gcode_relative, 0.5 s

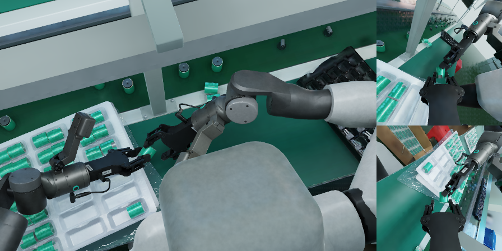R 280 58 90, 2 72 -69, 55 57 61, 47. L 279 95 84, 15 -91 -40, -74 -37 56, 28. Camera -13 71 1050, 32 -10 -94, -29 -96 0

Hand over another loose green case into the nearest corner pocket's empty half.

T1 G91 G1 X77.5 Y-89.7 Z-28.0 A-12.7 B7.7 C8.5 S47.5
T2 G91 G1 X-37.5 Y39.9 Z-3.9 A6.6 B-8.8 C-7.3 S17.1
